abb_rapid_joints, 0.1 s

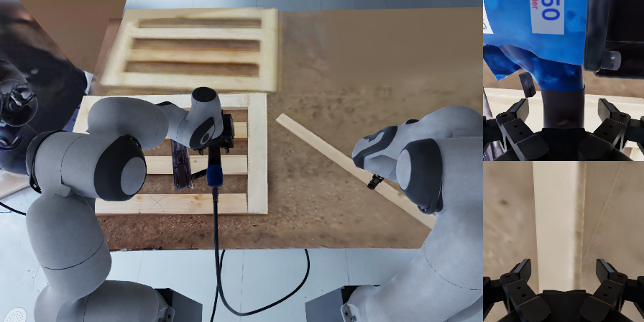R joints 18 18 -26 -147 22 161 -122, 431 -454 23, 0 -1 -100, 74 -68 0, 80. L joints -4 29 -17 -119 15 145 -79, 545 143 47, -1 1 -100, 5 -100 -1, 85. Camera -43 25 1069, 47 1 -88, -1 -100 -2
T_ROB_R: MoveAbsJ [17.5,17.8,-26.4,-146.5,22.5,161.1,-121.7], vmax, fine, tool0;
T_ROB_R: g_MoveTo 80.0;
T_ROB_L: MoveAbsJ [-3.7,29.2,-16.9,-118.7,14.8,144.9,-78.9], vmax, fine, tool0;
T_ROB_L: g_MoveTo 85.0;

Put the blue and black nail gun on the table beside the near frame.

T_ROB_R: MoveAbsJ [15.9,18.4,-24.5,-146.6,24.4,162.0,-123.3], vmax, fine, tool0;
T_ROB_L: MoveAbsJ [-4.1,30.2,-16.3,-118.8,15.4,147.2,-79.6], vmax, fine, tool0;
